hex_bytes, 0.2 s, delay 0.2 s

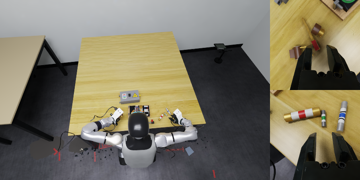R 287 1143 446, -53 64 57, 74 1 67, 25. L -152 1121 435, 29 81 50, 70 18 -69, 24. Camera 1181, -1 85 53, 100 1 0

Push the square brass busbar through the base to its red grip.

800800800800800800AFF78D7D781289A822643B5D
